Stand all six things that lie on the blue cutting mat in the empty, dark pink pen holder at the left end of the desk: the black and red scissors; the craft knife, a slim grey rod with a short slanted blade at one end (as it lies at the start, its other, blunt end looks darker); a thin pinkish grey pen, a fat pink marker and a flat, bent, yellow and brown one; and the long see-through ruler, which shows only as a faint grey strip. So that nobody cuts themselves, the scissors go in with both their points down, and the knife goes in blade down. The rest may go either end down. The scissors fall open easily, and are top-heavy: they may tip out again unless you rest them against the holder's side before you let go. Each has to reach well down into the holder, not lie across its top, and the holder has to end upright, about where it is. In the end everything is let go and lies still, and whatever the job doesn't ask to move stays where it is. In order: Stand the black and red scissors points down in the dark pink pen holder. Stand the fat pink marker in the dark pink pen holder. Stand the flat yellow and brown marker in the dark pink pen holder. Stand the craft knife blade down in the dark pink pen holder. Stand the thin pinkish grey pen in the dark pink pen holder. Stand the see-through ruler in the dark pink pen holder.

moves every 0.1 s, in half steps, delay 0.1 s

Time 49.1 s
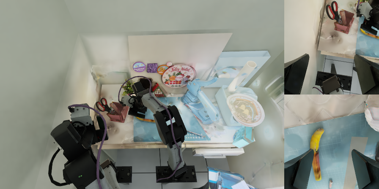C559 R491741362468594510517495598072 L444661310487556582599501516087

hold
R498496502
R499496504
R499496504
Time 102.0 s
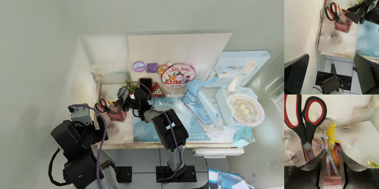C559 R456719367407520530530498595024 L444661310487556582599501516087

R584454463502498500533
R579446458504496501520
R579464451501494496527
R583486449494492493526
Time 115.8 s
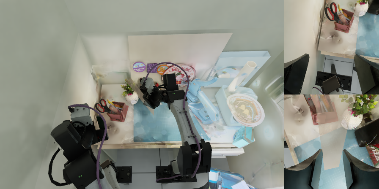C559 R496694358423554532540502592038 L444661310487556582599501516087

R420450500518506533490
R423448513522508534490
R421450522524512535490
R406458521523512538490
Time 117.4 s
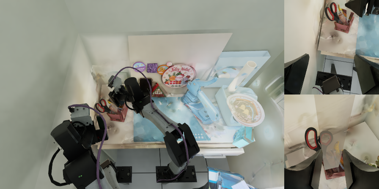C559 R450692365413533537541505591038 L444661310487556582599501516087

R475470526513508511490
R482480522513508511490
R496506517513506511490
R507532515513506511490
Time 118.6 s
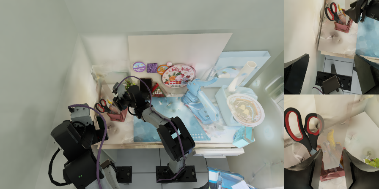C559 R454711366414533540544505590038 L444661310487556582599501516087

R502512508515500511490
R501506506515498511490
R501502506512498510490
R501498506512498510490
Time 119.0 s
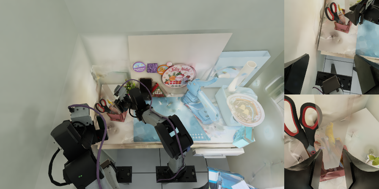C559 R455715367414531541544505590038 L444661310487556582599501516087

R501500504512500510490
R500504502510500508490
R500508502510500508490
R501502504510500508490
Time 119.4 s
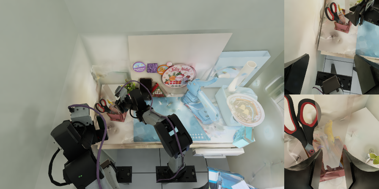C559 R455717367414531541544504590038 L444661310487556582599501516087

R501496504510500508490
R501492504510498508490
R501490504510500508490
R500490502510500506490
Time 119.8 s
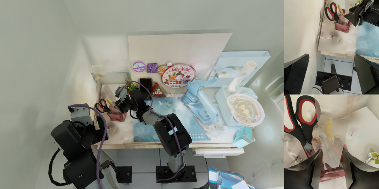C559 R455718367414530541544504590038 L444661310487556582599501516087

R500492502510500506490
R499490504510500506490
R497486507510500506490
R497486507507500505490
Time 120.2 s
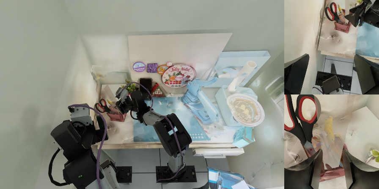C559 R455718367414528542544503590038 L444661310487556582599501516087

R498490502505498503490
R498494500
hold
hold
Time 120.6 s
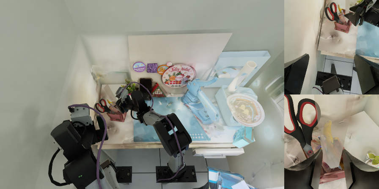C559 R455717367413526542544502590038 L444661310487556582599501516087

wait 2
R500502500500500500520
R500502500500500500520
R500502500500500500519
hold
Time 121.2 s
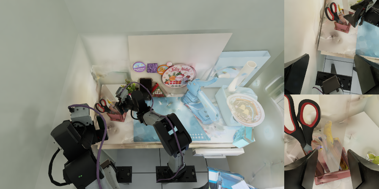C559 R455716367413526542543501590057 L444661310487556582599501516087

hold
hold
hold
R520492489
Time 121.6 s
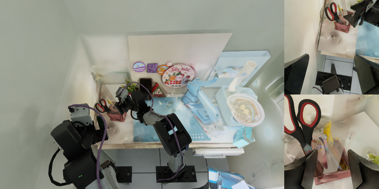C559 R455717367413526542543501590057 L444661310487556582599501516087

R542482476
R561462464
R570426456
R566406448507498505519
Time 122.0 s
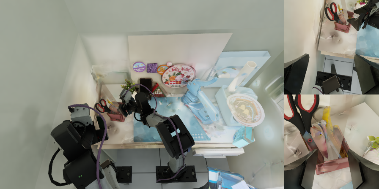C559 R463716364414527543545502589057 L444661310487556582599501516087

R566414440502498502519
R562436437496496499522
R559450435491496496511
R548466442491496496507
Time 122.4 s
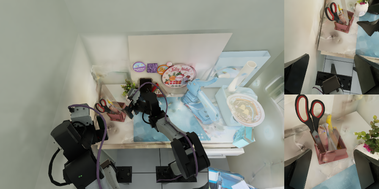C559 R473702357413522544545499589086 L444661310487556582599501516087

R537476447491496496500
R521492458489496496500
R514502470489498496500
R507504478491498496500
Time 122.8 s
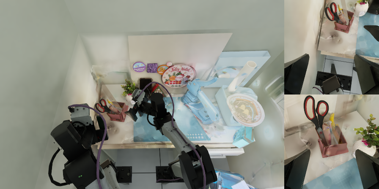C559 R477698353413524543544500590086 L444661310487556582599501516087

R508500482493500497500
R507496484
R507494484
R505494487
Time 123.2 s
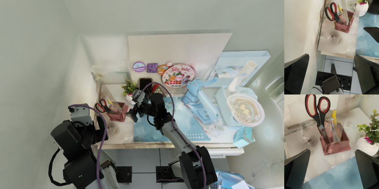C559 R478699352413525542544501590086 L444661310487556582599501516087

R504496491
R501502496
hold
hold
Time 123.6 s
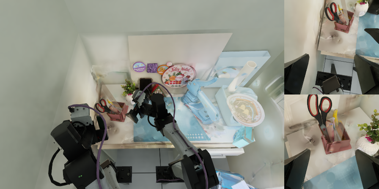C559 R478698351413526542544502590086 L444661310487556582599501516087

hold
hold
hold
hold
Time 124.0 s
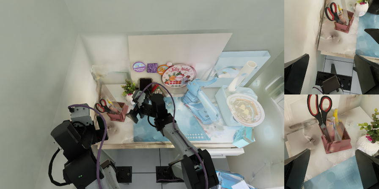C559 R478699351413526542544502590086 L444661310487556582599501516087

hold
hold
hold
hold
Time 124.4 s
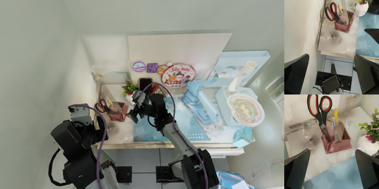C559 R478699351413526542544502590086 L444661310487556582599501516087

hold
hold
hold
hold
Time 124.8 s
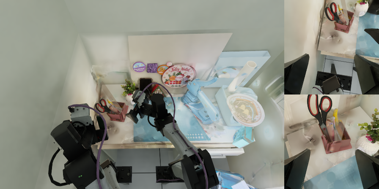C559 R478699351413526542544502590086 L444661310487556582599501516087

done
